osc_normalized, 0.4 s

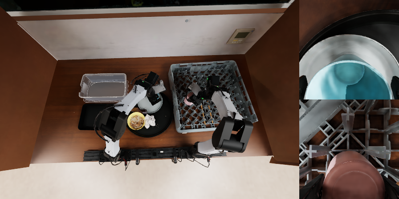R 352 -266 92, 30 30 -90, 73 -68 2, 63. L 370 -12 85, 15 -29 -94, -90 -43 0, 95. Camera 35 25 895, 36 0 -93, -4 -100 -1

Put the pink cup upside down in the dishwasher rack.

[0.000, -0.001, 0.004, 0.000, 0.002, -0.008, 0.53, -0.003, -0.001, 0.038, -0.016, -0.012, 0.001, -1.00]
